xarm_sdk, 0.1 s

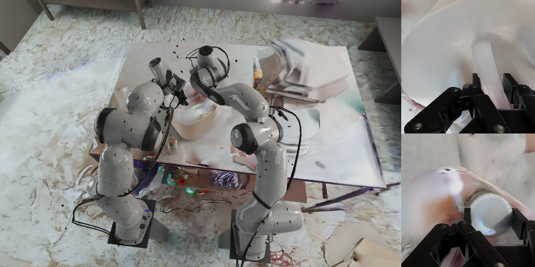R 736 1 297, 16 -5 -99, -32 -95 -1, 55. L 634 117 279, 6 -39 -92, 95 30 -7, 36. Camera -140 -33 1358, 47 3 -88, 11 -99 2
right.set_servo_cartesian([736.3, 1.0, 296.6, -179.6, -9.8, -18.8])
right.set_gripper_position(527)
left.set_servo_cartesian([634.3, 117.0, 279.4, -175.7, 22.9, 109.2])
left.set_gripper_position(346)

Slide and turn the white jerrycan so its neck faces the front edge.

right.set_servo_cartesian([725.7, -33.8, 292.9, -183.2, -8.0, -23.3])
right.set_gripper_position(138)
left.set_servo_cartesian([644.8, 85.9, 287.7, -177.5, 23.9, 103.6])
left.set_gripper_position(1)
